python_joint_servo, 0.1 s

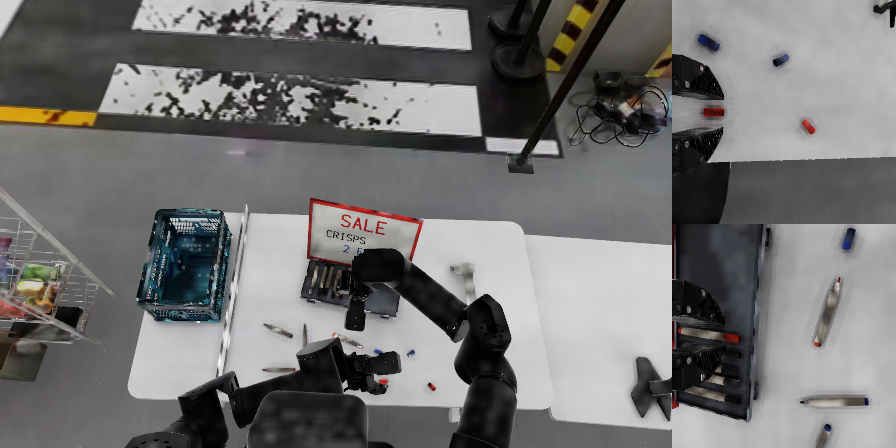R joints -66 -25 82 -67 47 -37 55, 509 -70 106, 18 13 -98, 6 99 14, 15. L joints -29 8 -71 -97 -1 64 -30, 280 -171 41, 3 -50 -87, -100 -8 1, 29. Camera 35 -28 1380, 48 0 -88, 2 -100 2
right.servo_j([-1.155, -0.434, 1.425, -1.176, 0.827, -0.639, 0.965])
right.gripper.move(0.015)
left.servo_j([-0.511, 0.137, -1.242, -1.690, -0.010, 1.121, -0.516])
left.gripper.move(0.029)

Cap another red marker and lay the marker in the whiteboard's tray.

right.servo_j([-1.273, -0.477, 1.488, -1.240, 0.964, -0.911, 0.835])
right.gripper.move(0.014)
left.servo_j([-0.512, 0.102, -1.251, -1.615, -0.016, 1.080, -0.504])
left.gripper.move(0.030)
